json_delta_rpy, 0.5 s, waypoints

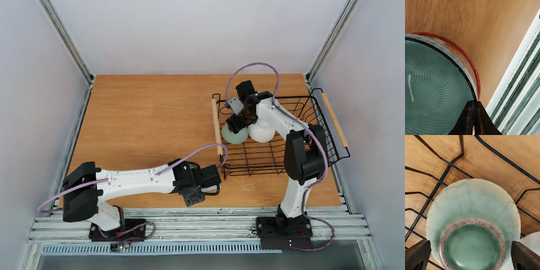R 393 -154 95, 24 18 -95, 58 -81 0, 69. L 109 26 94, 18 -9 -98, -93 -35 -14, 3. Camera -151 2 941, 51 -1 -86, -1 -100 1

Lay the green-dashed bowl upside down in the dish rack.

{"right": {"position": {"x": -1.2, "y": -0.7, "z": 0.5}, "rotation": {"roll": -0.2, "pitch": 0.3, "yaw": 0.1}, "grip": 0.76}, "left": {"position": {"x": -0.6, "y": -2.3, "z": 21.8}, "rotation": {"roll": -1.2, "pitch": 0.3, "yaw": 0.0}, "grip": 0.00}}
